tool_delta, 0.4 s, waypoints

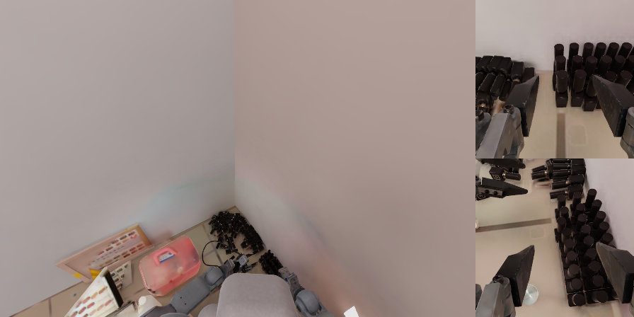R 213 1351 393, -30 73 61, 90 0 44, 59. L 100 1393 484, 74 47 47, 54 0 -84, 49. Camera 1539, 0 73 68, 100 0 0

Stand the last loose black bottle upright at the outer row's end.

done
